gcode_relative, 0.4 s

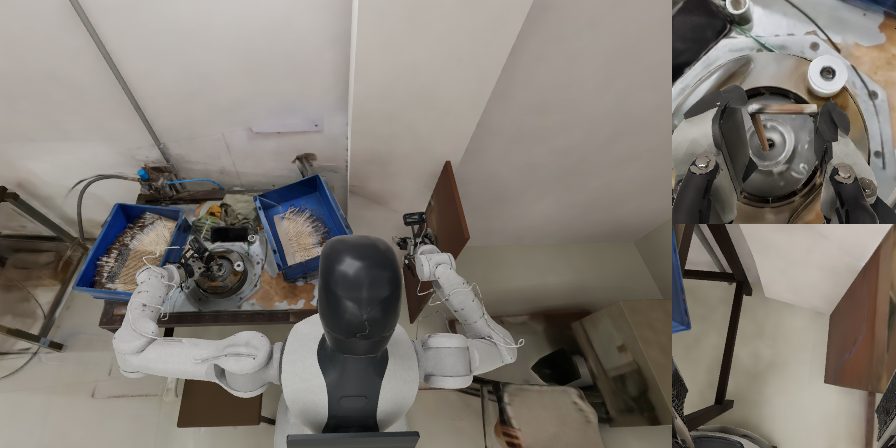R 459 -249 290, 79 10 -60, 12 -99 0, 120. L 432 479 161, 57 -60 -56, -72 -69 0, 37. Camera -163 40 1395, 52 -2 -85, -3 -100 1

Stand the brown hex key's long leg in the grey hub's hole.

T2 G91 G1 X3.7 Y-3.2 Z-6.7 A0.0 B0.0 C0.0 S31.3
